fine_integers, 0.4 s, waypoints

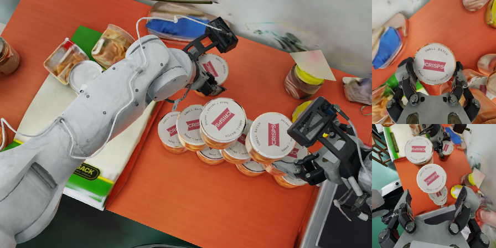R 423 -149 277, 37 61 -70, 86 -51 0, 109. L 595 28 94, 39 -37 -84, -69 -73 0, 89. Camera 230 9 936, 27 5 -96, 20 -98 0
42318,-14856,27688,-22545,-12844,-9451,10857,59466,2796,9382,26301,-10480,7743,8916

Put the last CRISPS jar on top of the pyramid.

43137,-23055,29088,-22618,-12855,-9377,10942,59466,2796,21382,26106,-10374,8012,4813
